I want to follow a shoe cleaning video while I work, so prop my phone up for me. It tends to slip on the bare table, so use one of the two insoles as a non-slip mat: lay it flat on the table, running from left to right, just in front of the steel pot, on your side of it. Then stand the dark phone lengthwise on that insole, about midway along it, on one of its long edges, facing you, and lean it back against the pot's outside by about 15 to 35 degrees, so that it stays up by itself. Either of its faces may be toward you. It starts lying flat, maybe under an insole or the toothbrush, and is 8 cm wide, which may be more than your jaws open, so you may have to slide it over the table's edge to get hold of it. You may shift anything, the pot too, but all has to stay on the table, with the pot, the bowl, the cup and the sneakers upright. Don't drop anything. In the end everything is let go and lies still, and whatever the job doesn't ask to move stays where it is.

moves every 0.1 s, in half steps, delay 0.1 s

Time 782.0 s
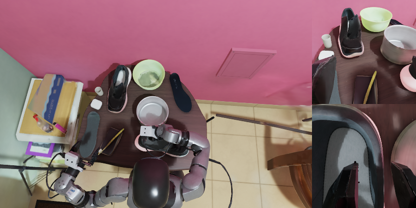C571 R488766302456589507508496600031e546723283 L427717283537526589593494463080e427736224

R502500500500500500495
hold
hold
hold
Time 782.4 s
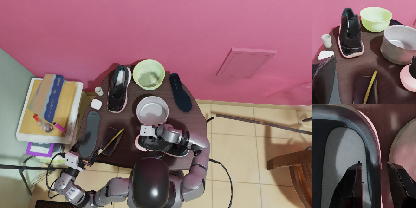C571 R489766302456590508508495600025e547722283 L427717283537526589593494463080e427736224

R498500498500500500491
R498500498500500500491
R500500498500500500495
hold
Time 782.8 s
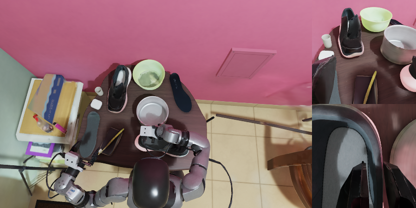C571 R489766302456590508508495600017e546722283 L427717283537526589593494463080e427736224

hold
hold
R500500500500500500492
R500500500500500500492
hold
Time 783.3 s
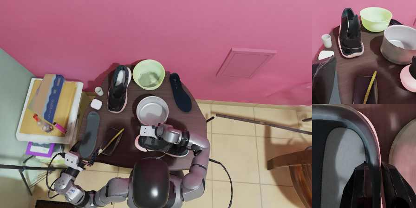C571 R489766302456589509508494600012e547722283 L427717283537526589593494463080e427736224

hold
hold
hold
R500496498498500500490
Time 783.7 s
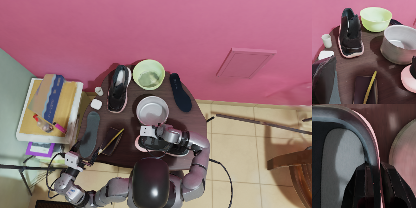C571 R489766302456589509508495600011e547722283 L427717283537526589593494463080e427736224

R502492498498500500490
R507476495500500500490
R509462493
R504464501
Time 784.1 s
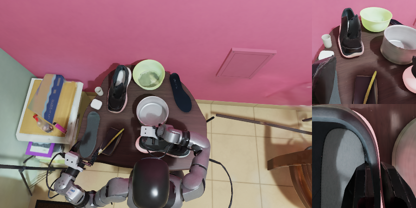C571 R490765301457590507508497600011e547722283 L427717283537526589593494463080e427736224

R497478506
R497490508
R497492508
R497492508
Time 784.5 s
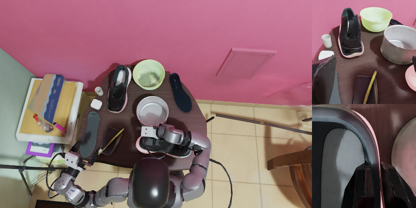C571 R490762300457590507508496600011e547721283 L427717283537526589593494463080e427736224

R497492508
R497492506
R499494504
R500498502
hold
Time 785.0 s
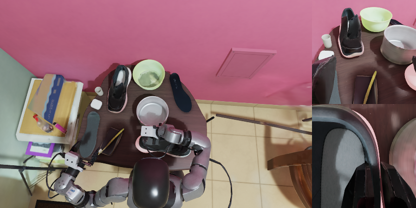C571 R490761301456590508508495600011e548721283 L427717283537526589593494463080e427736224

hold
R530500504500510500490
R559500508500520500490
R581500511498528500490
R556498506498520500490
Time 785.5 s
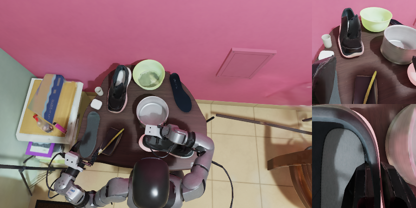C571 R497762302457590511516495599011e552721281 L427717283537526589593494463080e427736224

R554496505500520500490
R562498507500524502490
R583500510500530500490e562480460
R555496508500520500490e546474472
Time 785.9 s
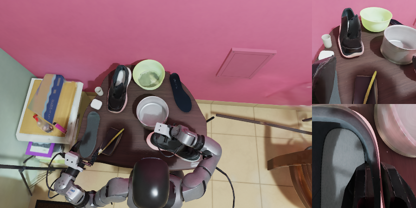C571 R509762304460590517531495595011e560722276 L427717283537526589593494463080e427736224

R552496505500520502490
R554502503497524504490
R575502510500532500490
R572498516500536502490
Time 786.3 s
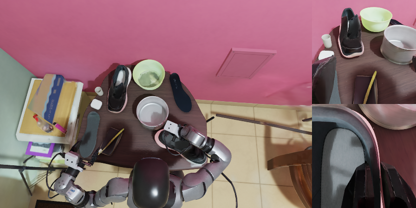C571 R520762305464590523544495589011e568718270 L427717283537526589593494463080e427736224

R572496518501540504490e532482462
R552498515500530502490e522480475
R546500514500532502490
R541502514497536504490
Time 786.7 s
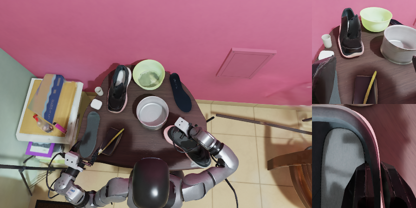C571 R531761308469590531561494579011e573716264 L427717283537526589593494463080e427736224

R562504519498548500490
R566502521498550500490
R564502519498550502490e510492485
R564502517498548502490e510486485
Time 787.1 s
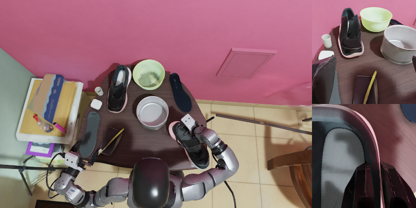C571 R540761311477590538579494560011e573717262 L427717283537526589593494463080e427736224

R543504510498534500490
R531508506498528502490
R535504507498528502490
R539502509500530502490
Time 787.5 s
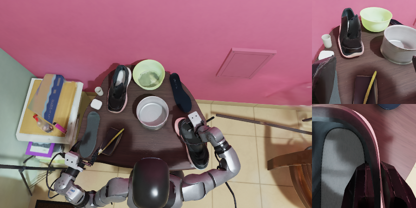C571 R548762314486590542590494543011e574716260 L427717283537526589593494463080e427736224

R527502506500522502490
R522506505500518502490e505492497
R520508503498516502490e503492496
R522512501498516500490
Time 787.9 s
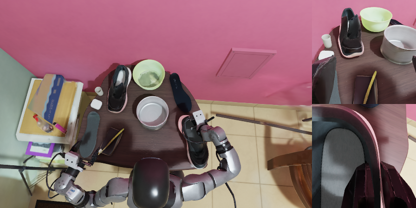C571 R552762315491589544595494531011e575716260 L427717283537526589593494463080e427736224

R520512499498514500490
R520510501498514500490
R518510499498514502490
R514508500498512502490
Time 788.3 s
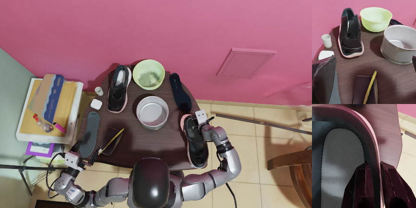C571 R555763316495590544597494524011e575716259 L427717283537526589593494463080e427736224

R508506499498508502490
R506502499
R504500499
R503500496
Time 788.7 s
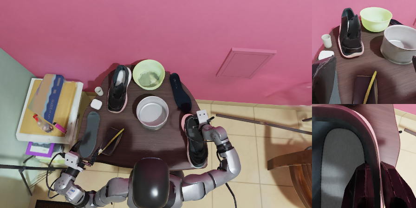C571 R556764316496590544598495520011e575717259 L427717283537526589593494463080e427736224

R505500497
R502500498
R504502499
R504502499
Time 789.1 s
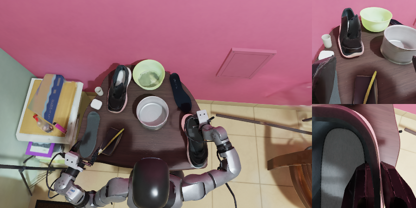C571 R556764316496590544598495520011e575716259 L427717283537526589593494463080e427736224

hold
hold
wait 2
R500506500
R500512500
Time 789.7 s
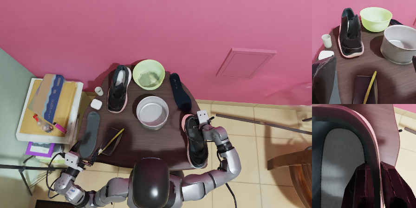C571 R557764316496590543598495520011e575717259 L427717283537526589593494463080e427736224

R500510500
R496512501
R496514499
R496520499
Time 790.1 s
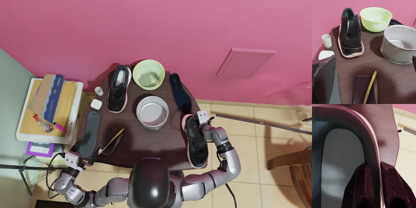C571 R557766316496590544598494519011e575717259 L427717283537526589593494463080e427736224

R498520498
R500500500
R500500500
R498500498
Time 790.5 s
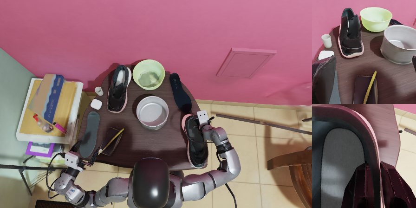C571 R557766316496590544598495520011e575717259 L427717283537526589593494463080e427736224

R496502497
R496502497
R496502497500498500514 L495506509
R496502497500498500505 L488512516496498499500
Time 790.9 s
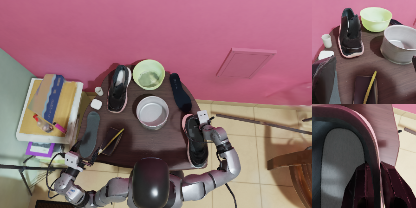C571 R557766316496590544598495519012e575717259 L427718284537526589593494463080e427736224

L483516524
L480518526496496499500
L480516526496496499500e496494497
L483514522e495490495
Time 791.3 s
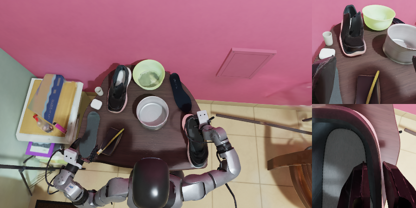C571 R557766316496590544598495520016e575717259 L424721287536528589593492465080e427736225

R500502498500500500514 L489514521496500501500
R500500500500500500514 L489514523498500502500
R500500500500500500508 L487518522496498501500
L483518522496496501500
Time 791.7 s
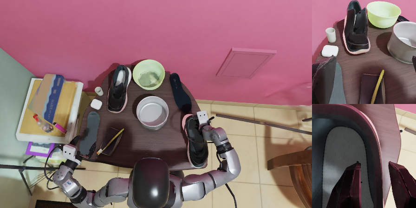C571 R557766316496590544598495520028e575717258 L422724291535530589594490467080e426736225

L483518524495496503500
L485514520
R502492500 L487516520495496503500
R500484498 L485518520495496503500
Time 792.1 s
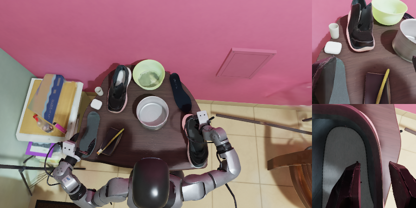C571 R557766316496590544598495520029e575717258 L419727294533533588594489469080e426736226

R501478494e500500498 L485520520495496503500
R499478494e500500498 L485522520495496503500
R497478494 L485520520495496505500
R497482492 L487516518497496506500
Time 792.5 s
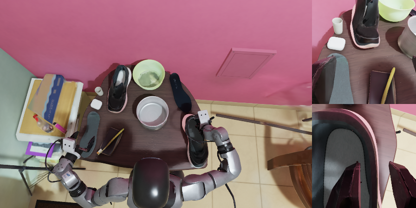C571 R557763315496590544598494520029e575717258 L417732297531537588595487472080e425736227

R499478494502496502500 L488516516497496506500
R501476494503494505500 L488520516495496505500
R501474494505492505500 L486524516495496505500
R503476492505490505500 L486522516495496505500
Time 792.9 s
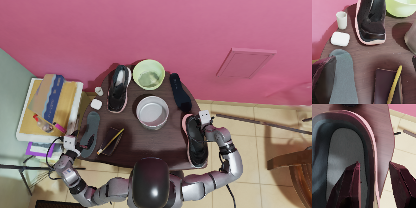C571 R558759314494589545598495522029e576715257 L415736300528541587596488475080e425736229

R503474494505490505500 L486520516497496506500
R505478497506492503500 L488516514497496506500
R504480499505492505500 L488516514497498506500
R505484497507490505500 L488520512495498507500
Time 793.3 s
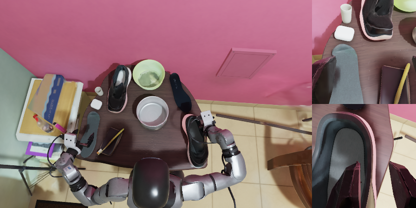C571 R558755313489588547596497527029e578712254 L413741302526544586597488477080e425737230

R506480499509488505500 L486522514495496507500
R506480501511488506500 L486522514495496507500
R505478505511488506500 L486520514497496508500
R505480505509490505500 L488516512497498508500
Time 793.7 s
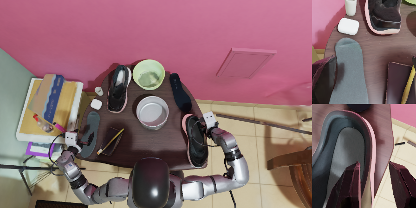C571 R559753312483585550594500533029e579709250 L411747304523549584597488480080e425737231

R506482503509490505511 L488516511497498510500
R506484501509490505511 L488520511497496508500
R508484501511488506506 L486520510497496510500
R506480503511488506500 L486520510497496510500
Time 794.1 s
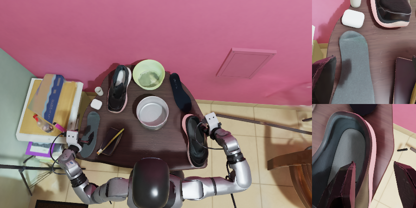C571 R560751312477582552592502539039e580707247 L409752305520553583598491483080e425737232

R508480503512488504500 L487522508495496509500
R506482503512488504500 L488516511497498508500
R508484503510488503514 L490518511497498508500
R508486501511488506514 L490520511495498507500
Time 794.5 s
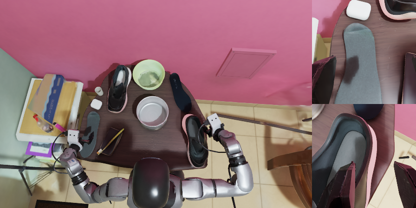C571 R560749311470579554589503546042e580706244 L407757305516557580599493485080e425738233

R508486501511488506508 L490520513495498509500
R510488499511490506500 L490522513495498507500
R508486501511490506500 L488520512495498509500
R508490499510492503500 L490514513497498510500
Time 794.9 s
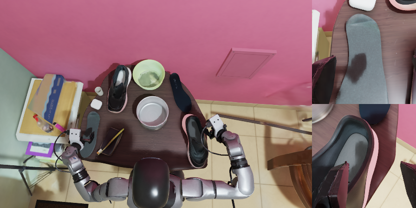C571 R561747311463575555585503552053e580706241 L406763306513562577599495487080e426738235

R508488499510490503514 L492514515495500507500
R510490499509490505514 L495514520495500507500
R510490497509490505508 L495516522493500507500
R510492497507490505500 L497514520493500507500
